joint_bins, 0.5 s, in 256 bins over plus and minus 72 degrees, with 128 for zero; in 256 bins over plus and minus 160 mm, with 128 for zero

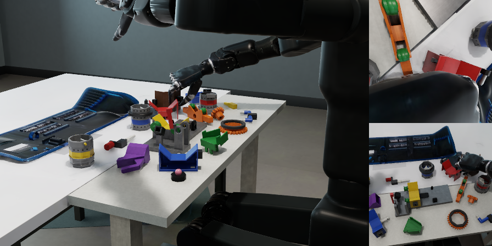R joints -61 -25 58 54 -47 -25 -5, 608 -124 46, 16 29 -94, 51 79 33, 33, tips -33 84 168, -36 139 179, -33 94 115, -52 95 113, -70 99 108. L joints -75 79 -72 -6 17 0 9, 525 274 344, 61 -28 -75, 51 -59 63, 86, tips 2 72 167, 4 172 177, 14 99 111, 32 102 111, 50 107 111. Camera -226 1169 466, 50 -81 -30, -85 -53 0

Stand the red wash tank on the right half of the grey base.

126 130 137 135 133 128 122 88 128 128 128 128 128 128 128 128 128 128 128 128 128 128 128 128 128 128 128 128 128 128 255 128 128 128 128 128 128 128 128 128 128 128 128 128 128 128
